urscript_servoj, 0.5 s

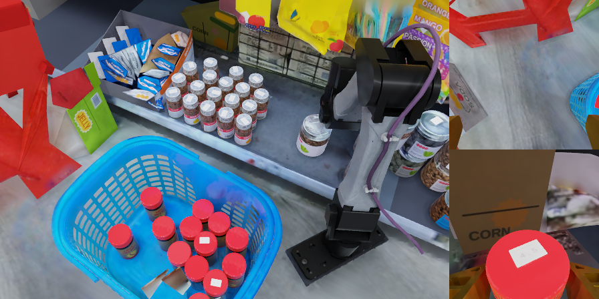R joints -30 109 36 53 44 9, 298 -618 92, 22 -94 -25, -96 -25 10, 50. L joints 12 77 99 -82 6 12, 279 349 323, 50 -1 -87, -3 -100 -1, 93. Camera -119 20 735, 51 -26 -82, -45 -89 0
servoj([-0.5299, 1.9043, 0.6241, 0.9185, 0.7761, 0.1519]) # right
rq_move(117) # right
servoj([0.2021, 1.3401, 1.7199, -1.4392, 0.1088, 0.2051]) # left
rq_move(0) # left

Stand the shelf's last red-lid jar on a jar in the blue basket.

servoj([-0.4450, 1.8484, 0.5360, 1.1103, 0.8502, -0.3500]) # right
rq_move(202) # right
